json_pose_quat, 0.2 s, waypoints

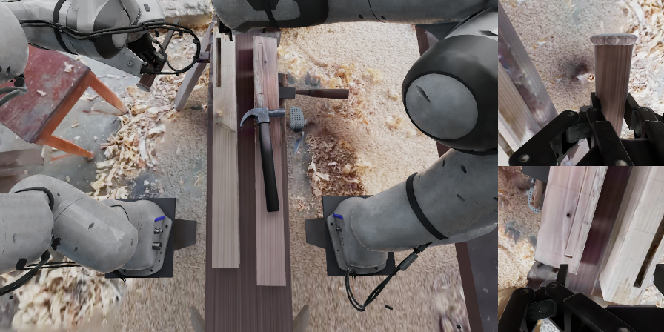R 510 -4 193, 3 1 -100, -25 97 1, 89. L 436 267 158, -1 1 -100, 40 91 1, 29. Camera -11 -13 888, 21 1 -98, -1 -100 -1
{"right": {"position": [0.510, -0.004, 0.193], "rotation": [0.013, -0.124, 0.992, 0.005], "gripper": 0.089}, "left": {"position": [0.436, 0.267, 0.158], "rotation": [0.004, -0.206, -0.979, -0.004], "gripper": 0.029}}

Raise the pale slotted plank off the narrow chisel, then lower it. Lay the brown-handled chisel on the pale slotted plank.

{"right": {"position": [0.481, -0.049, 0.169], "rotation": [-0.002, -0.211, 0.977, -0.002]}, "left": {"position": [0.415, 0.229, 0.162], "rotation": [0.001, -0.170, -0.986, 0.001], "gripper": 0.000}}
